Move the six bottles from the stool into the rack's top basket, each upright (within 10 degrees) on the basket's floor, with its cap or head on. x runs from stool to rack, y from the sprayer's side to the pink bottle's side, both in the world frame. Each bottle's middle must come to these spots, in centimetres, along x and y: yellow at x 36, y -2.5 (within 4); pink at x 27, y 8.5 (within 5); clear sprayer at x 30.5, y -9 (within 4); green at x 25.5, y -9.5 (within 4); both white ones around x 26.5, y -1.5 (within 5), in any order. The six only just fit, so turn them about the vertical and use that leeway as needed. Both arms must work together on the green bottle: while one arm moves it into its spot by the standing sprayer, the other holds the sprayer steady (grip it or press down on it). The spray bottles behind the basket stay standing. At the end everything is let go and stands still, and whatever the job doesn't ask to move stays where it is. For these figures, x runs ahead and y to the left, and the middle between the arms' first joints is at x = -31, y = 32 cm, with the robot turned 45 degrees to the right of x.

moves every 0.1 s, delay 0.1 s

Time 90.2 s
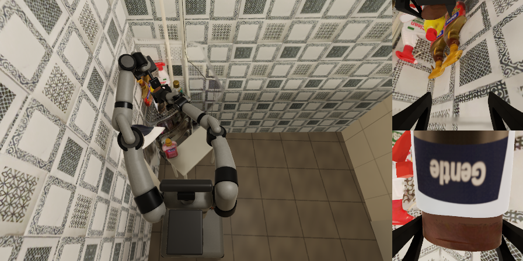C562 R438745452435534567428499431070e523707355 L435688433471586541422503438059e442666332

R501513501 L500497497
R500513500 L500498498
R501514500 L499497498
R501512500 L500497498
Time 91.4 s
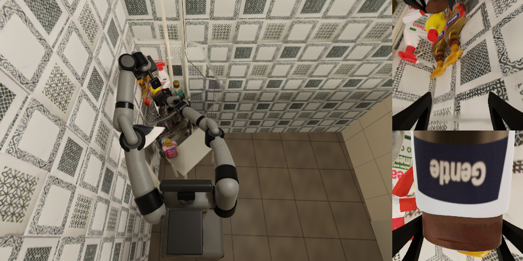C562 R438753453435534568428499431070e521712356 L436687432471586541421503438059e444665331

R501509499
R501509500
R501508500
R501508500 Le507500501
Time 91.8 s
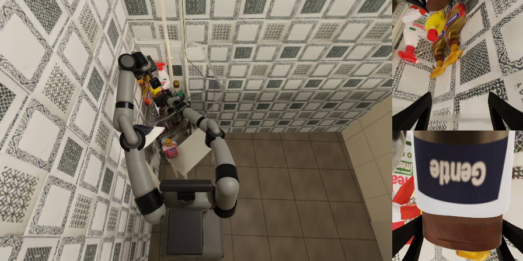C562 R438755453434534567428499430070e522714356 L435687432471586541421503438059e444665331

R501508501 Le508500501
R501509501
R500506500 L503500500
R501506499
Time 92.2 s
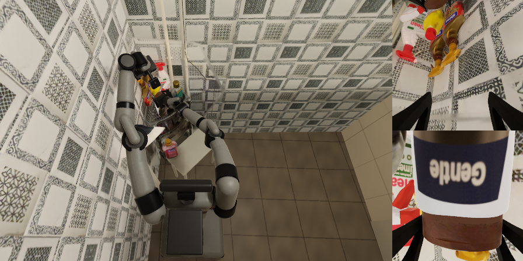C562 R438756453434534568428499431070e521715356 L435687432470586541422502438059e446665331

R501506500
R502506500
R501506500
R502506500
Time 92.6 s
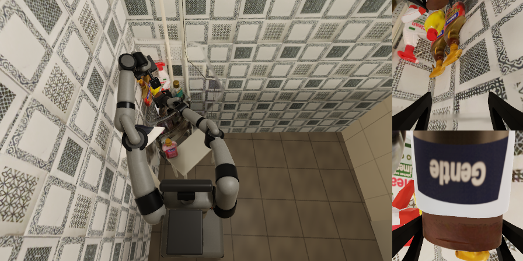C562 R438756453434534568428499431070e521715356 L435687432470586541421502438059e446665331

R501505500
R502504500
R502503500
R502503500
R501502499
R500502499
R500502500
hold
hold
R502502500
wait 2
R500501500499500499515
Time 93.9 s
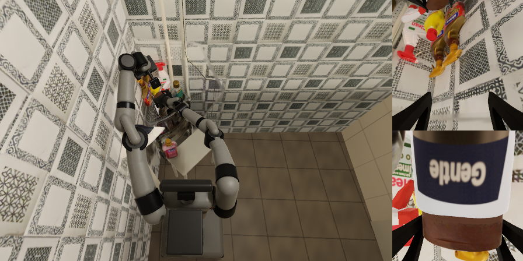C562 R438756453434534568428499431070e521715356 L435687432470586541421502438059e446665331

R499501499499500499515
R501501500499500499514
R500497501
R499496501
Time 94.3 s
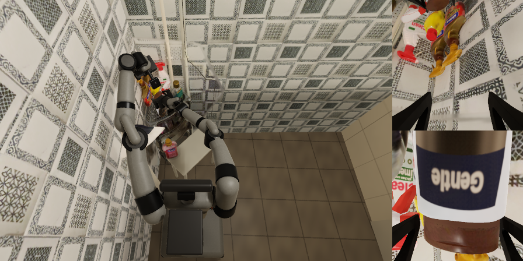C562 R438758453435536567428500431083e521714356 L435687432470586541421502438059e446665331

R499497500
R500498501
R505492493
R512487486
R523479479502500499487
R532474477504501497487
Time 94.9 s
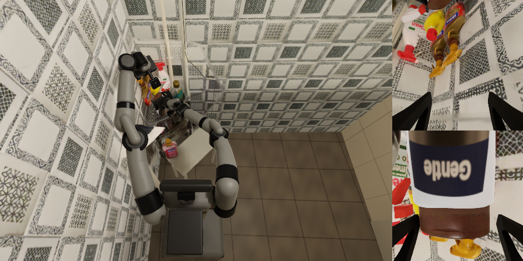C562 R439755447433535566429499429080e528711355 L435687432470586541421502438059e446665331

R535471475508501493492
R534470475511501490500
R533470474512500489500
R532470473512499489500
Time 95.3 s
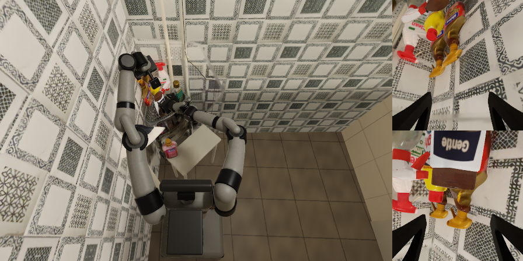C562 R452743434437535569431516429069e547697349 L435687432470586541421502438059e446665331

R532470473512499489500
R531469472512499489500
R520480485508500493500
R509491497504501497500
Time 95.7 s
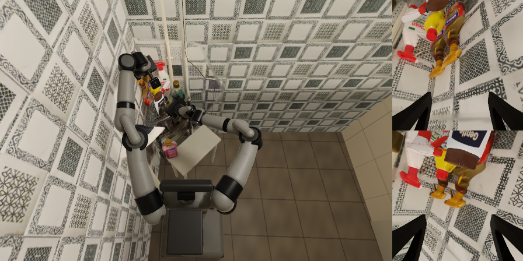C562 R461733424439533572436533431069e556686341 L435687432470586541421502438059e446665331

R503501502
R501503500
R501503500
R501503500
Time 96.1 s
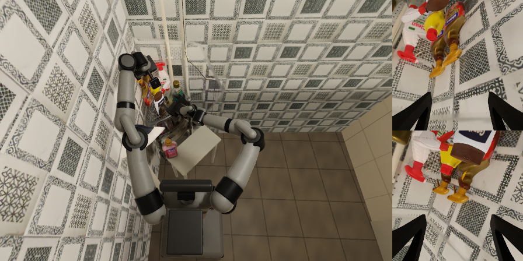C562 R462732424440533573436535432069e557683339 L435687432470586541421502438059e446665331

hold
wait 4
R500502500e500501501
R499508500501502501500e499504503
R497518500501504501500e498510506
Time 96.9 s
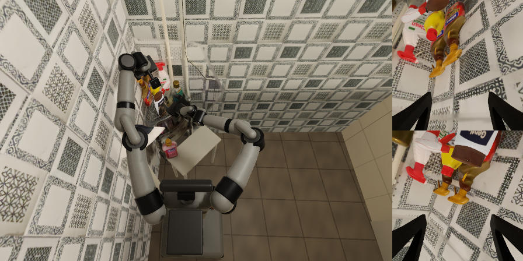C562 R463733425441532574435536433069e557684339 L435687432470586541421502438059e446665331

R494527497502504502500e497515510
R490532492502504503500e496519512
R489538488502506504500e495523513
R488540485502507506500e494527514
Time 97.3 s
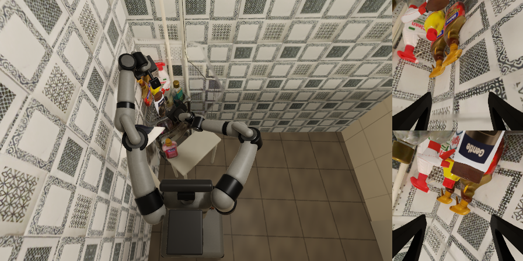C562 R462744424447528580429537440069e556690343 L435687432470586541421502438059e446665331

R487542479502507507500e493530514
R488541473502508508500e492532513
R488539468501509509500e491534512
R488536463499509510500e491535510
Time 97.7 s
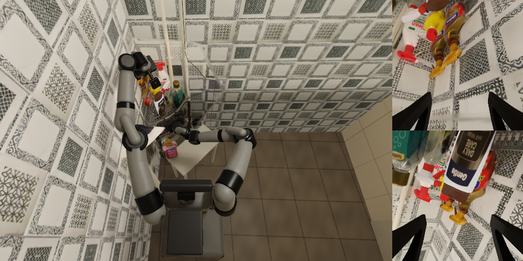C562 R459760416456521587419532451069e553702348 L435687432470586541421502438059e446665331

R490533460498510510500e490535508
R493530457496510511500e490535506
R495527455495510511500e490534504
R497523456495511511500e489532502
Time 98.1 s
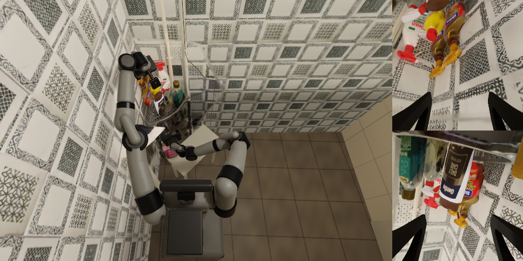C562 R457774401467518593409520464069e549715351 L435687432470586541421502438059e446665331

R499520458494510510500e489529501
R500517460493509509500e491526500
R501513466493508508500e492522499
R501510471494506507500e493518499
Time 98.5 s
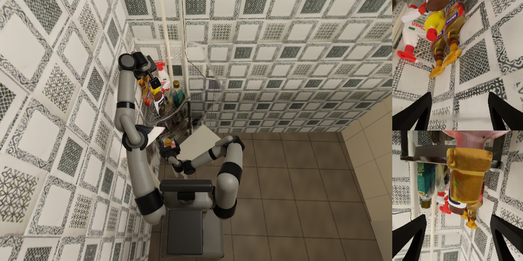C562 R458782385479521595403507477069e545726351 L435687432470586541421502438059e446665331

R501507479496505505500e495513499
R500504487497503503500e497508499
R499501495498501502500e498503500
hold
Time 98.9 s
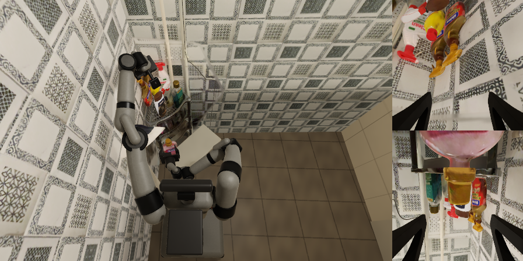C562 R458785378483525595402500483069e543731351 L435687432470586541421502438059e446665331

hold
hold
hold
R499502505
R498504510
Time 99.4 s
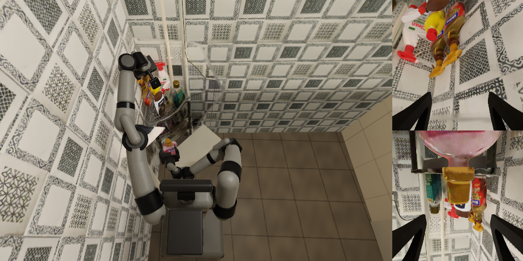C562 R458785377483525595402499483069e543731351 L435687432470586541421502438059e446665331

R498505513
R498505515
R497505515
R497506516
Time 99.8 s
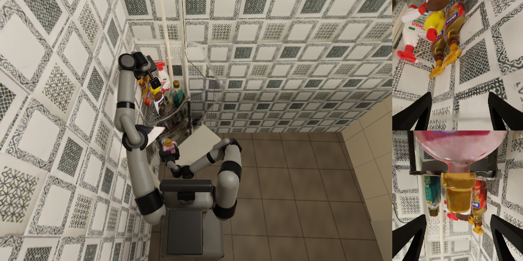C562 R457787381483526595402500482069e543732351 L435687432470586541421502438059e446665331

R498503511e493495502
R498503511e492494502
R496503513
R498503514
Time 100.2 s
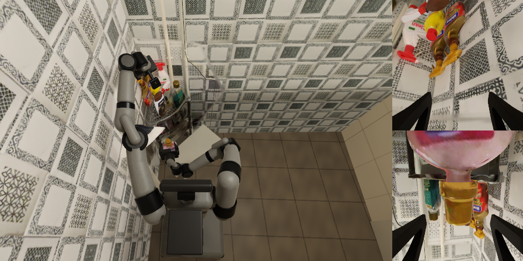C562 R456789385483526595402499482069e541731351 L435687432470586541421502438059e446665331

R498502513
R497502512
R498502510
R498501508e494496501
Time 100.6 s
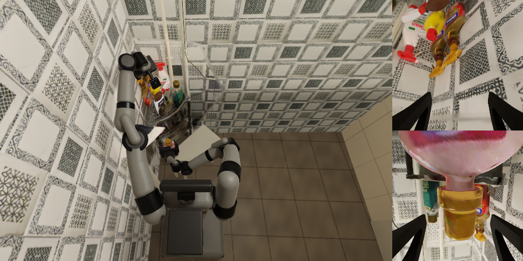C562 R456790390483526595402499482069e541731352 L435687432470586541421502438059e446665331

R498500505500500500460e495496501
R499499503501500500460
R500500502501500500460
R500500502500500500464
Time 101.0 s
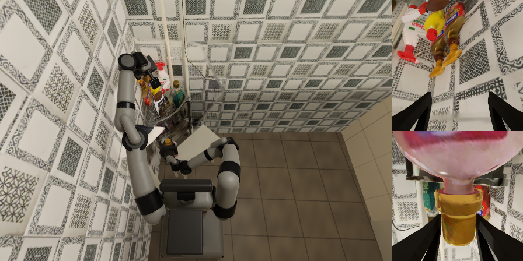C562 R455790391483526595401499483036e540731352 L435687432470586541421502438059e446665331

R500500503501500500464
R501500502501500500464
R501498502
R501496502
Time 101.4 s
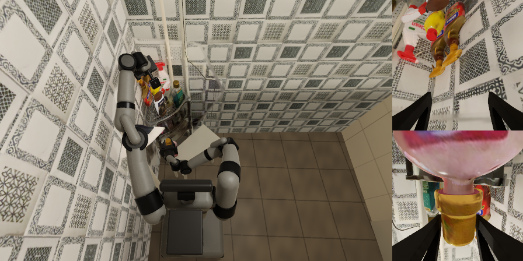C562 R455790391483526595401499483036e540730352 L435687432470586541421502438059e446665331

R499489500
R499482501
R498470501
R496461503
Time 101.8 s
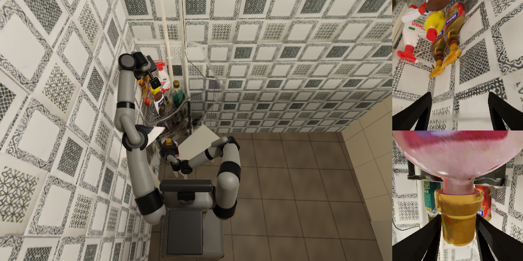C562 R457789390484528595401501483036e541728352 L435687432470586541421502438059e446665331

R494461503
R496467503e501476501
R498480502e500484501
R498487502
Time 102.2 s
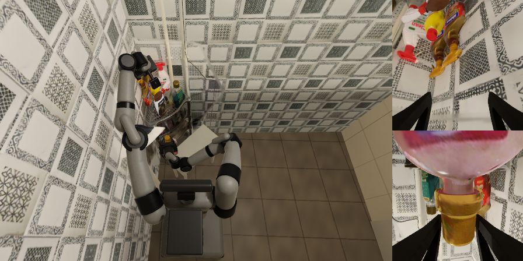C562 R456778390483527595402500482036e542721353 L435687432470586541421502438059e446665331

R498492502
R497492501
R497492501
R497492501
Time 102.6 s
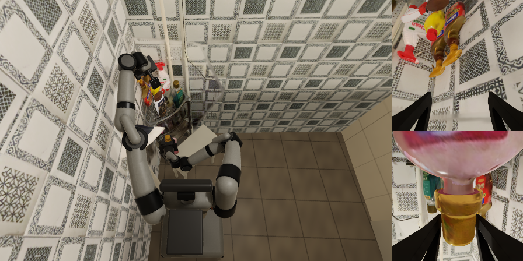C562 R457778391484527595401501483036e542719353 L435687432470586541421502438059e446665331

R497493501
R497494501
R498496501
R499498500
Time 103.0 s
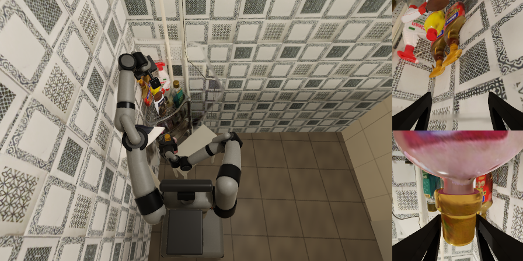C562 R456776391484526595401500483036e542719353 L435687432470586541421502438059e446665331

hold
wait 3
R501490508500498500490
R503481516500495500490
R505473529500494500490
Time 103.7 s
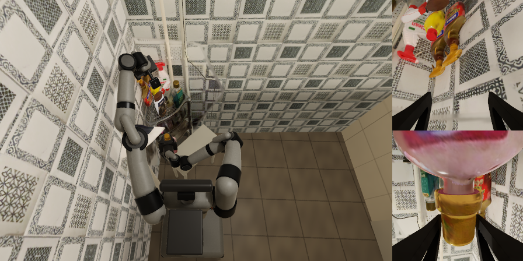C562 R455773392481526595402499480036e543717352 L435687432470586541421502438059e446665331

R510473537500495499490
R512472542500494499490
R510469543500493499490
R506463541500492499490
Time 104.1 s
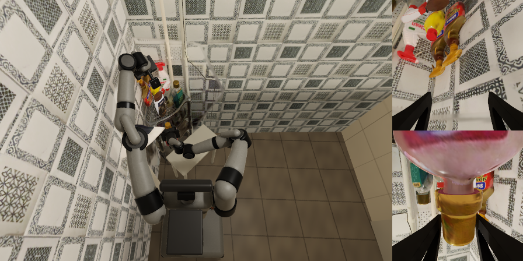C562 R457762406471526592404498471036e550707350 L435687432470586541421502438059e446665331

R503458538501492499490
R496452528501491500490
R489450519500491500490
R481450509500490500490
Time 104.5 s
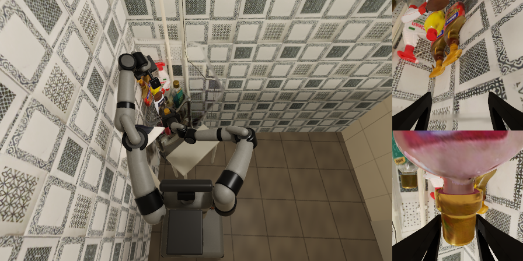C562 R456745418460526588409499459036e554697347 L435687432470586541421502438059e446665331

R475451504500489501490
R467459505500486501490
R462467508500483500490
R471483508499487500490
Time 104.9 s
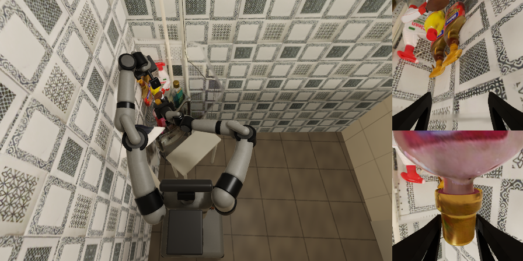C562 R444727420444525579418500442036e551691346 L435687432470586541421502438059e446665331

R481494507499492501490
R486501506498494500490
R487499507499494501490
R487495507500494501490
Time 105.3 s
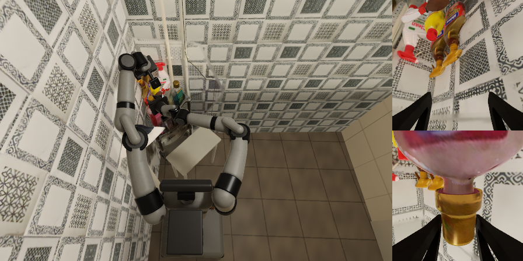C562 R436724422435526571426500432036e545691348 L435687432470586541421502438059e446665331

R486495507499494501490
R492498505499496501490
R492499505499496502490
R489500507499495502490
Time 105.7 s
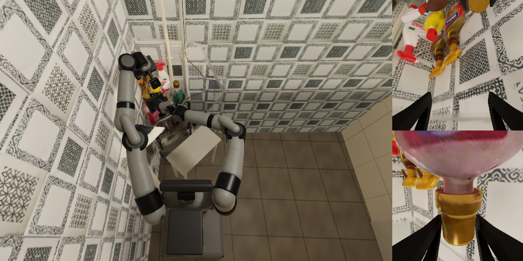C562 R431723424430526566432501427036e541693350 L435687432470586541421502438059e446665331

R487500510499495501490
R486500508499494501490
R486500507499493501490
R489500505499495502490
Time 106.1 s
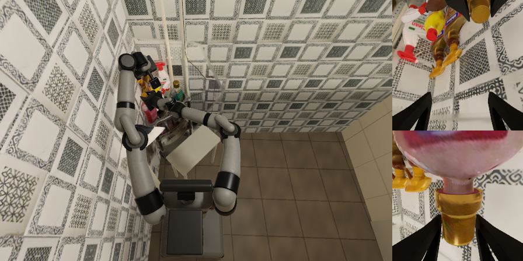C562 R427723427425526560438501422036e536695352 L435687432470586541421502438059e446665331

R492501508498496502490
R491502510498496501490
R491502512499496501490
R490502511499495501490
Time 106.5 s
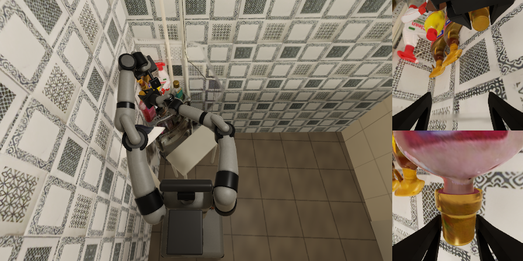C562 R423724431421526556443501418036e530697353 L435687432470586541421502438059e446665331

R492501505498496502490
R497503506498498502490
R500505510
R502506514
